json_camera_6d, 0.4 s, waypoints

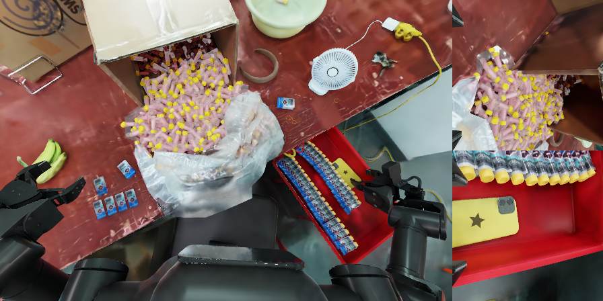R 602 115 851, -24 -28 93, 88 -46 9, 78. L -427 49 515, 34 -62 71, 92 37 -12, 105. Camera 752, 0 -20 -98
{"right": {"position": [0.602, 0.115, 0.851], "rotation": [-0.401, -0.843, -0.358, 0.884, -0.459, 0.090], "gripper": 0.078}, "left": {"position": [-0.427, 0.049, 0.515], "rotation": [0.192, -0.694, -0.694, 0.922, 0.371, -0.116], "gripper": 0.105}}

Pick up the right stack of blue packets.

{"right": {"position": [0.540, 0.055, 0.770], "rotation": [-0.201, -0.913, -0.354, 0.972, -0.231, 0.042], "gripper": 0.079}, "left": {"position": [-0.427, 0.049, 0.515], "rotation": [0.192, -0.694, -0.694, 0.922, 0.371, -0.116], "gripper": 0.105}}
